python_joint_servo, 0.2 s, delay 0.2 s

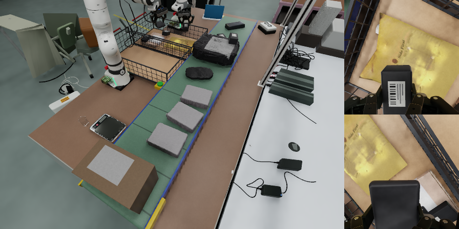R joints 52 4 36 -129 -2 144 125, 3 75 237, -3 18 -98, -53 -84 -14, 70. L joints -23 -19 -42 -149 -11 131 8, 208 185 221, -2 8 -100, -87 -49 -3, 47. Camera 879 -1129 872, -32 51 -80, 85 52 -1
right.servo_j([0.907, 0.064, 0.633, -2.246, -0.043, 2.508, 2.174])
right.gripper.move(0.070)
left.servo_j([-0.406, -0.325, -0.735, -2.609, -0.197, 2.288, 0.141])
left.gripper.move(0.047)

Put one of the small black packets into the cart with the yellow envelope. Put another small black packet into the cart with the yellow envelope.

right.servo_j([1.045, 0.144, 0.699, -2.227, -0.228, 2.549, 2.392])
right.gripper.move(0.030)
left.servo_j([-0.637, -0.482, -0.815, -2.695, -0.363, 2.216, 0.097])
left.gripper.move(0.006)
